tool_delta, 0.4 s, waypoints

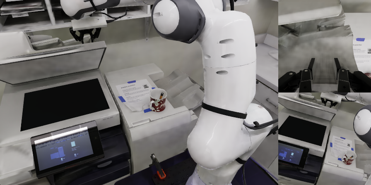R -250 393 869, -9 97 24, 93 0 36, 41. Camera 710, 0 63 78, 100 0 0

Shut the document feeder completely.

R494501501500500500499
